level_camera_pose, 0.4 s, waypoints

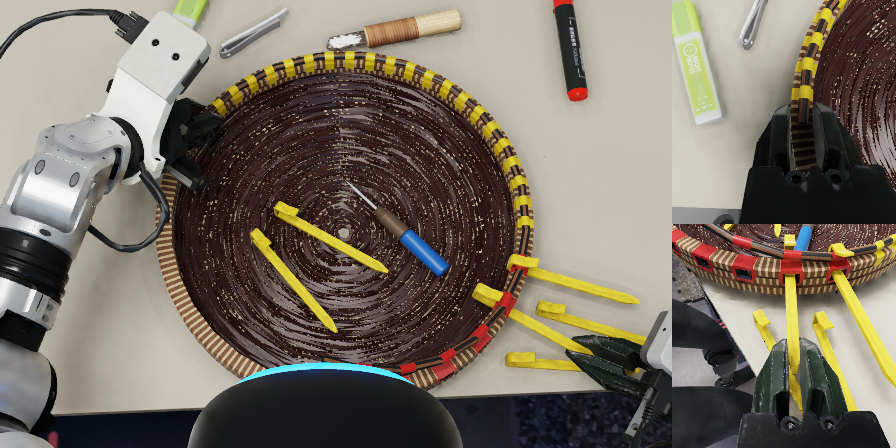R 193 826 208, -79 41 46, 50 1 86, 7. L -121 817 417, 45 67 59, 80 -2 -60, 14. Camera 864, -1 93 36, 100 1 0
R548707302421541546550501586007 L470704354545567559580498440014

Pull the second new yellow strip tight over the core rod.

R551706300421541546551501586000 L470704354545567559580499440000
